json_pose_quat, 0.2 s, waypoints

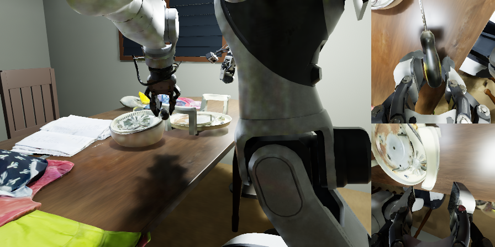R 312 -492 192, 20 36 -91, -7 -92 -38, 56. L 251 130 161, 15 -34 -93, -89 -45 2, 26. Camera -191 800 332, 47 -85 -25, -87 -49 0
{"right": {"position": [0.312, -0.492, 0.192], "rotation": [0.188, -0.977, 0.051, -0.091], "gripper": 0.056}, "left": {"position": [0.251, 0.130, 0.161], "rotation": [0.107, 0.838, -0.512, 0.153], "gripper": 0.026}}

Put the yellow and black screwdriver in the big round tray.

{"left": {"position": [0.266, 0.065, 0.190], "rotation": [0.114, 0.828, -0.519, 0.179], "gripper": 0.000}}
